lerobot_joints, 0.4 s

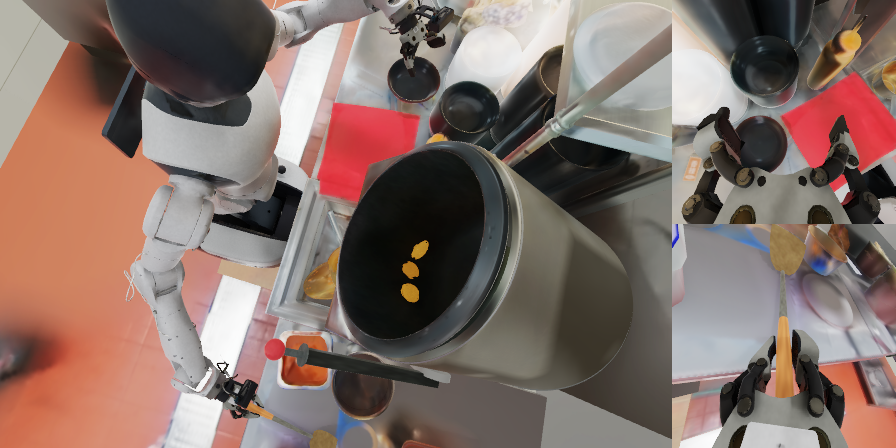R joints -112 -60 140 -67 -91 -31 -22, 248 -718 18, 90 -30 -32, -14 -89 43, 21. L joints 82 -45 -121 -106 21 -29 -74, 456 430 274, 74 -34 -58, -42 -91 0, 121. Camera 377 -302 1103, -6 20 -98, 96 28 0
{"right_j1.pos": -112.2, "right_j2.pos": -59.8, "right_j3.pos": 140.5, "right_j4.pos": -67.4, "right_j5.pos": -91.1, "right_j6.pos": -30.9, "right_j7.pos": -21.6, "right_grip.pos": 17, "left_j1.pos": 81.6, "left_j2.pos": -44.8, "left_j3.pos": -121.4, "left_j4.pos": -106.2, "left_j5.pos": 20.8, "left_j6.pos": -29.0, "left_j7.pos": -73.9, "left_grip.pos": 100}

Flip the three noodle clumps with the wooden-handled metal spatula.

{"right_j1.pos": -116.8, "right_j2.pos": -61.8, "right_j3.pos": 149.7, "right_j4.pos": -81.9, "right_j5.pos": -83.0, "right_j6.pos": -37.0, "right_j7.pos": -9.2, "right_grip.pos": 0, "left_j1.pos": 81.6, "left_j2.pos": -44.8, "left_j3.pos": -121.4, "left_j4.pos": -106.2, "left_j5.pos": 20.8, "left_j6.pos": -29.0, "left_j7.pos": -73.9, "left_grip.pos": 100}
